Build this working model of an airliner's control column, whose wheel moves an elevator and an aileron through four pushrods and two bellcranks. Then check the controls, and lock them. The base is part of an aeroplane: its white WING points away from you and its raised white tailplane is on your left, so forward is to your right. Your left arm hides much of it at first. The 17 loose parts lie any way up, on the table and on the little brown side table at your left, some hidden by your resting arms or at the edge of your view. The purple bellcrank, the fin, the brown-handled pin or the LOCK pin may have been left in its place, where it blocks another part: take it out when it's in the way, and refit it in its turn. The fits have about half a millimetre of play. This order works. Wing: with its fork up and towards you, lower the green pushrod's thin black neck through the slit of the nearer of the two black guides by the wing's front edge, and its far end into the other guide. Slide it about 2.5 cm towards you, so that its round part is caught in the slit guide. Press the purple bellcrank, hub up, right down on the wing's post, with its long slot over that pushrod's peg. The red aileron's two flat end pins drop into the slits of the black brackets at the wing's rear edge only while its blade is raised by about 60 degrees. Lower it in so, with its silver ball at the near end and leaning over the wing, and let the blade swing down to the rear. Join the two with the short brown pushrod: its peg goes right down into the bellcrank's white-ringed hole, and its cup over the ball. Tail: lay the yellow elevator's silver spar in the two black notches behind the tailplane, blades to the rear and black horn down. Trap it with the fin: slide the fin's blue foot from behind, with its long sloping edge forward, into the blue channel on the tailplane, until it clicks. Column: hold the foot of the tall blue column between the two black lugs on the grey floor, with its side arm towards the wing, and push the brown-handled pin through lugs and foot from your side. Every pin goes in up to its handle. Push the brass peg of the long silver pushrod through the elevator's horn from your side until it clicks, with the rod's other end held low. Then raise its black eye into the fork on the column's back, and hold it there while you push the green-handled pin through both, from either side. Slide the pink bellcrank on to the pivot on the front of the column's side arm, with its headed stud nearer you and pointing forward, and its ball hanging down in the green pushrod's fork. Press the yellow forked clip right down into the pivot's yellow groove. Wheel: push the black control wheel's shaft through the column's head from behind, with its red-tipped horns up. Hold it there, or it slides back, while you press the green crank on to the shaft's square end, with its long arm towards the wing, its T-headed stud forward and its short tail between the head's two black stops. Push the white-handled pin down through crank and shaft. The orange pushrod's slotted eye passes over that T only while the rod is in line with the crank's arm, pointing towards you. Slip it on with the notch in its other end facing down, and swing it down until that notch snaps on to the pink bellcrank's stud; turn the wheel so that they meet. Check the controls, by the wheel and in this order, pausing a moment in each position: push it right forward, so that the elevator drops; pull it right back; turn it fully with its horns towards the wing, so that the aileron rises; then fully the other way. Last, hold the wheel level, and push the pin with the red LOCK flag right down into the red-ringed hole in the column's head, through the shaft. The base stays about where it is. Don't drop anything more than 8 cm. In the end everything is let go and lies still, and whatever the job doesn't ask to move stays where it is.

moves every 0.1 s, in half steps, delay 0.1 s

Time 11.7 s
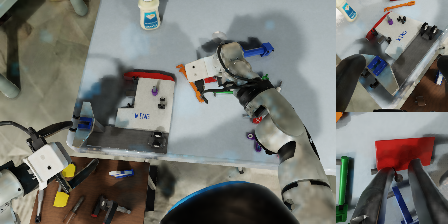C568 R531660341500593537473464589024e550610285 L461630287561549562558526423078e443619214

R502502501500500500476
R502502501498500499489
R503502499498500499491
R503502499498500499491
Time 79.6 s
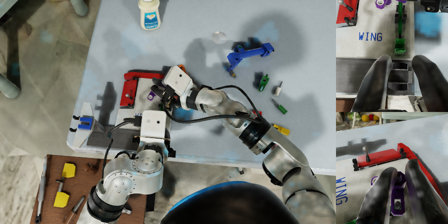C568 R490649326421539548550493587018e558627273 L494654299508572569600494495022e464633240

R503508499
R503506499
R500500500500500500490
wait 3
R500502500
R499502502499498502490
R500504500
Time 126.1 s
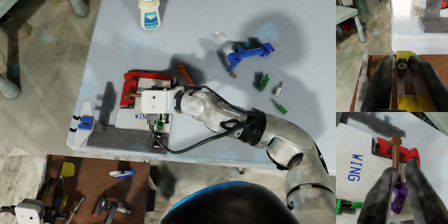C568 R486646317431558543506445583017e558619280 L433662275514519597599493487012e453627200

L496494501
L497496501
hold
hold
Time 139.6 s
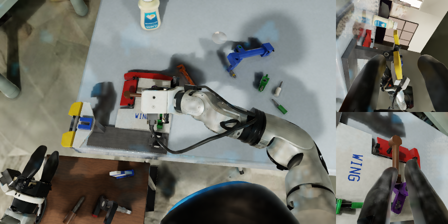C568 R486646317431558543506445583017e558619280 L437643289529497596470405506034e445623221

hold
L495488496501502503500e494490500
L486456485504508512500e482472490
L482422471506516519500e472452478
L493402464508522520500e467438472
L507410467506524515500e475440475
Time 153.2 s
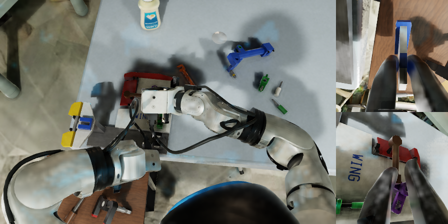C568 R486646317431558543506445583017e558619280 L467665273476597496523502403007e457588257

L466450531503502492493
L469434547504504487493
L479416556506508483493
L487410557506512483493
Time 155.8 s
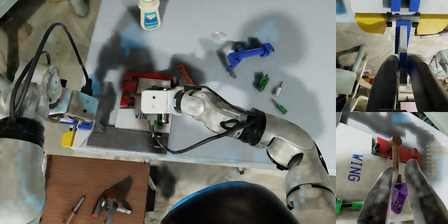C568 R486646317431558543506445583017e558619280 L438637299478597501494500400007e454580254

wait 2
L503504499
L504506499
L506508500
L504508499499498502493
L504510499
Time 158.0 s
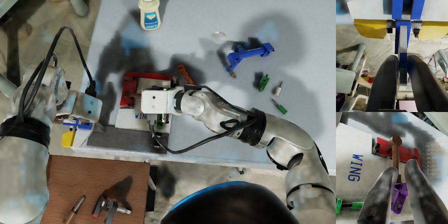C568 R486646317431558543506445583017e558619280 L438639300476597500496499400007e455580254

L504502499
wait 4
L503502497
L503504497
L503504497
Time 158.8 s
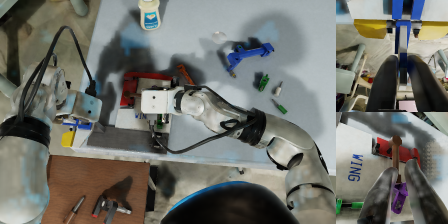C568 R486646317431558543506445583017e558619280 L438639299476597500496499400007e455580254

hold
L505502497
L507502498
L509502497
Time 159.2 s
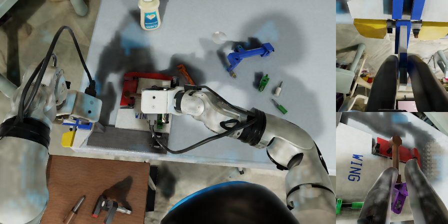C568 R486646317431558543506445583017e558619280 L439639299476597500497500400007e455580254

L511502498
L514502496
L514502496
L516502497
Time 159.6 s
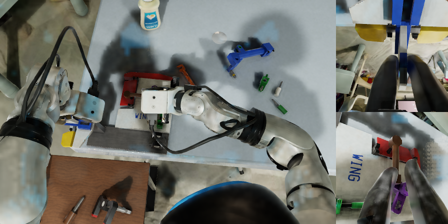C568 R486646317431558543506445583017e558619280 L440639299476597500496499400007e455579254

L514502496
L516502497
L518502498
L518502498
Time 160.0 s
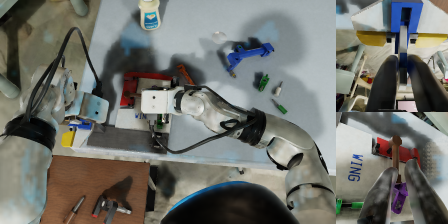C568 R486646317431558543506445583017e558619280 L442639299476597500497499400007e455579254

L518502498
L518502498
L518502498
L513502498
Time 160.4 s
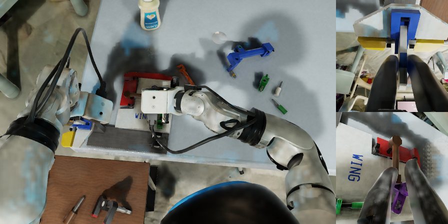C568 R486646317431558543506445583017e558619280 L444639298476597500497500400007e455578254

L511502499
L509502499
L509500499
L509500499
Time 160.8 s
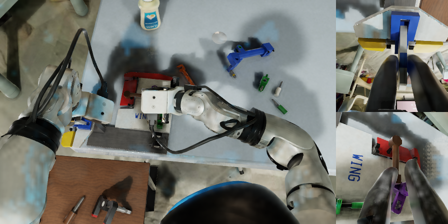C568 R486646317431558543506445583017e558619280 L445639298476597500498500400007e455578254

L508502501
L506500500
L506500500
L506502500
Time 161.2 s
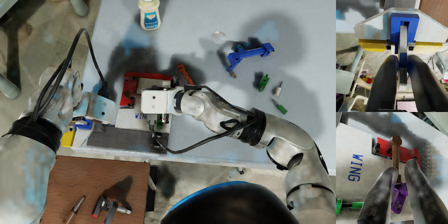C568 R486646317431558543506445583017e558619280 L445639298476597500497499400007e455578254

L506502500
L506502500499504497514
L506500500499504497508
L504500501
L497496501
L497496503
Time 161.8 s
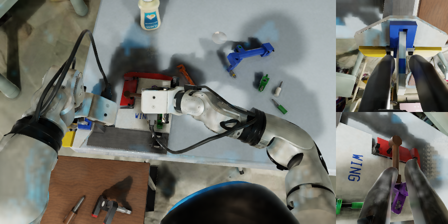C568 R486646317431558543506445583017e558619280 L446640298478597499495498400015e456578254

L497496501
L497496501
L499488502
L502480501
L506468500
L510458501
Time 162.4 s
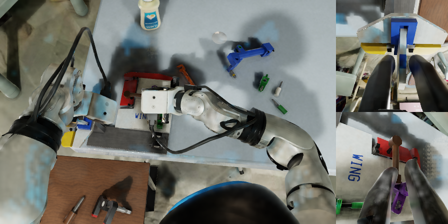C568 R486646317431558543506445583017e558619280 L446637299477597500495499400015e456577254

L513456498
L513454498
L511470499
L506488500
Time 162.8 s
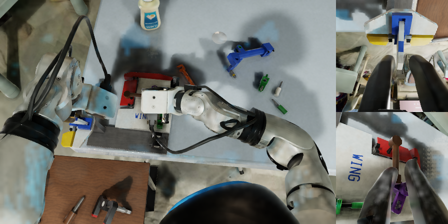C568 R486646317431558543506445583017e558619280 L448630299477597500495499400015e457574253

hold
hold
hold
hold
R502484501496504507519 L513508498499500491518
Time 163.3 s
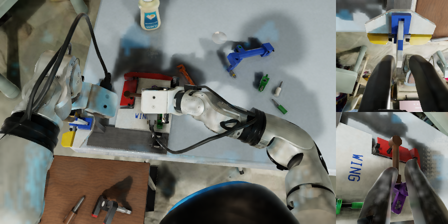C568 R486646317431558543506445583017e558619280 L449629298477597500495499400015e457573252

R502468501492508512519 L523520493497498484518
R511446504485516525511 L543536485494498468510
R523434508478524535500 L556546477489496458500
R539430515471530547500 L568544474490494448500
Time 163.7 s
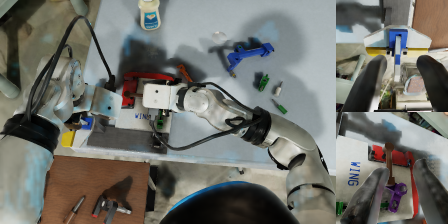C568 R487640318428554544517451586035e559619279 L454633296489599497496497400032e456575252

R549430519467534554500 L572536474491492446500
R557436524466536558500 L570524473494490443500
R561442525466538558500 L568514472494488443500
R565452526466536558500 L563504471496486437500
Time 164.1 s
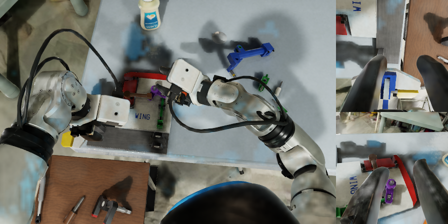C568 R498629323424539552550484585036e565624273 L467640291525596492502491400032e451580250

R568460525466536558500 L561498470495484435500
R569470526466536558500 L548486472499480434500e466516463
R569476526466536558500 L536478474501476435500
R571484526466536558500 L512478470505470441500
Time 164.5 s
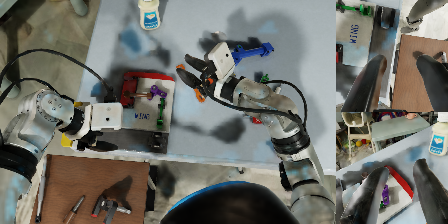C568 R510624328426526562567517572036e566629267 L475639287556583496510488401032e446583244

R575494527464536557500 L496484469506468445500
R576500526464536557500 L477498469512462453500
R575506523464534557500 L462516470513458460500
R573512522464534557500 L445540462513452473500
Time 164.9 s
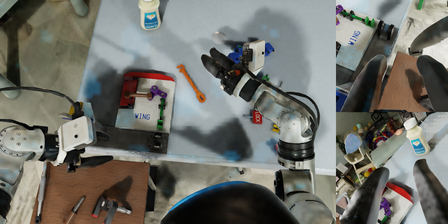C568 R524623333436515575569555548036e564634262 L472638282576563515530486406032e440586233

R571516522464534557500 L436558457510450482500
R569522521464534557500 L433568448506450494500
R569526521464534557500 L429572440504450499500
R564532522466532558500 L426572424499452508500
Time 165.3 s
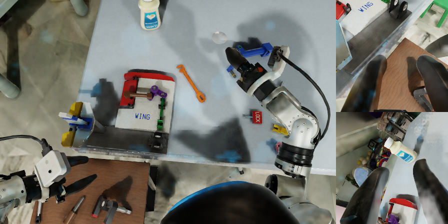C568 R539627338450513586552584517036e560637259 L460649274572555541556487418032e437591222

R561534520466532556500 L426572414496452511500
R555540519467530554500 L431562405492456516500
R549542519470528551500 L435556398490460518500
R541550516471526549500 L445540407488468517500
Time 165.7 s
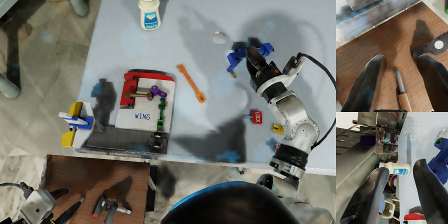C568 R552634342466517592522597490036e555638259 L447661260554562557577490437032e437593216

R533556513472526545500 L457530416489474515500
R524558510476522540500 L469518437490480509500
R516558510480518535500 L480514447491486508500
R504550506485512527500e480496510 L487508464492492504500
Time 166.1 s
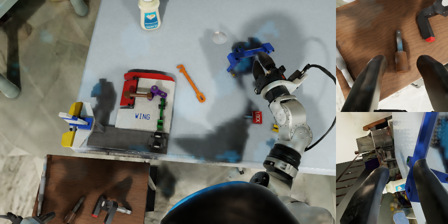C568 R560645343478525594491596473036e552638259 L440666249541568561586495448032e437594213

R495540503489508520500e480496510 L495506471493496502500
R491530501492502510500 L498506474492496499500
R492522499494500504500 L498506474492496499500
R487508502 L498508474492496499500
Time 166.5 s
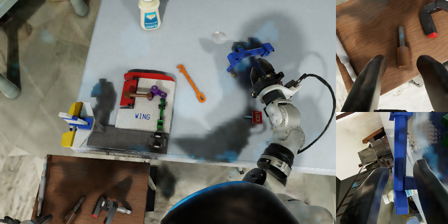C568 R562653343482529594476591467036e549638261 L439666248539568562586496450032e437594212

R487498502 L500508475492496499500
R484498503501494496500 L499504483
R484496503501494496500 L501502490
R484496503501494496500 L501502492
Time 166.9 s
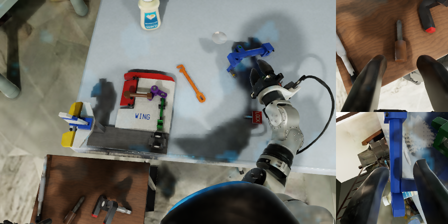C568 R562654343482530594475591466036e549638261 L438667246538570561587495451032e437594212

R484494503503494497500 L501502496
R489494502503496497500
R494496500
hold
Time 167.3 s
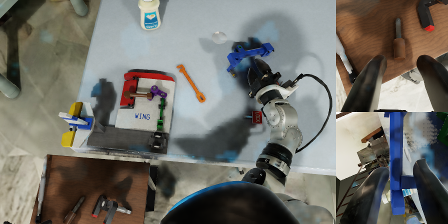C568 R560654344481529594476591467036e549638261 L438667245538570560587494451032e437594211

hold
hold
hold
R498502506500498500500
R498504512
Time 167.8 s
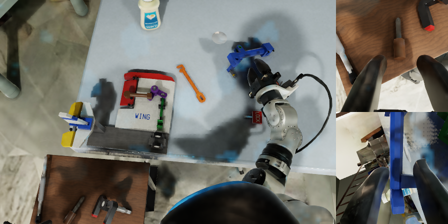C568 R560653344481529594477592467036e549638261 L438667245538570560587494452032e437594211

R495508515499496502500
R495506515
R495504515
R494504517500496500500
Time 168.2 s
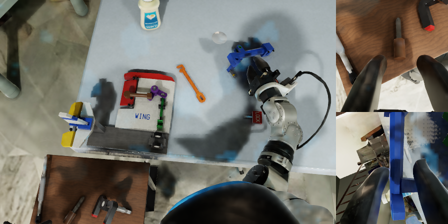C568 R560654346479529594477592467036e551637263 L438667245538570560587494452032e437594211

R496504518
R495506515
R493504515
R497502516500498500500
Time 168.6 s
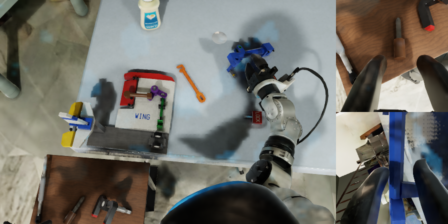C568 R559655348478528593478592467036e553635265 L438667245538570560587494452032e437594211

R498504518
R497506516
R495506515
R495504515
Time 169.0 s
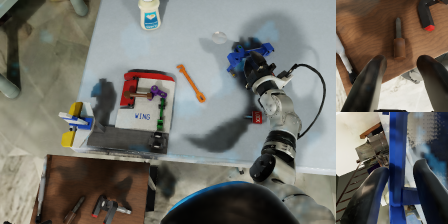C568 R558656351477528593478592467036e554633268 L438667245538570560587494452032e437594211

R498502512
R499502510
R499500508
R499498508
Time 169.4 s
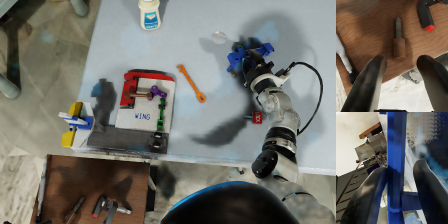C568 R558656353477529593478592466036e555632269 L438667245538570560587494452032e437594211

R501498504
R501496503
R501496503
R501496503
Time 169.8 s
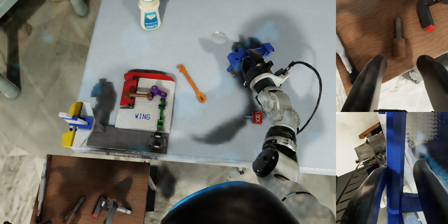C568 R558656353477529593478592466036e555631270 L438667245538570560587494452032e437594211

hold
hold
R499500502499500502464
R500500500499500502464
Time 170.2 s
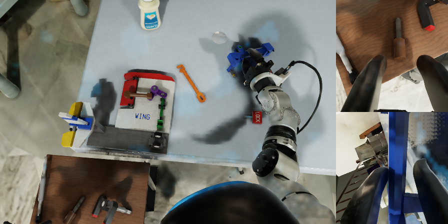C568 R558656353477528593478592467028e555631270 L438667245538570560587494452032e437594211

R502500501500500500479
R500502500500498500482
R500502500500498500482
R500502500500500500482
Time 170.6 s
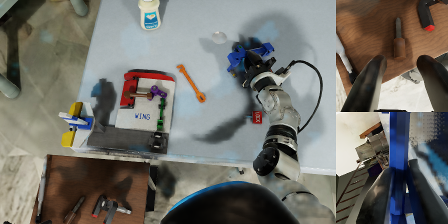C568 R558656354476528593478592467018e555631270 L438667245538570560587494452032e437594211

R498490499
R499478497
R501466498
R504456501
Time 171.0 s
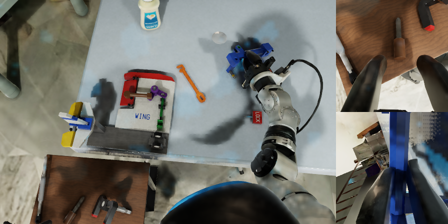C568 R557655353476530592479591465018e554632270 L438667245538570560587494452032e437594211

R504466501
R501476503
R499484504
R497488503
